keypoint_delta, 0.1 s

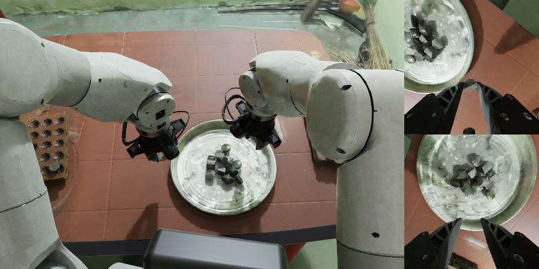R 139 775 451, 0 100 0, -58 1 81, 40. L -103 769 408, 0 100 0, -83 0 -56, 25. Camera 856, 0 85 52, 100 0 0

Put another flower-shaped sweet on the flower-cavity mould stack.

R443503485509500501492500498 L441501507525499510476499490
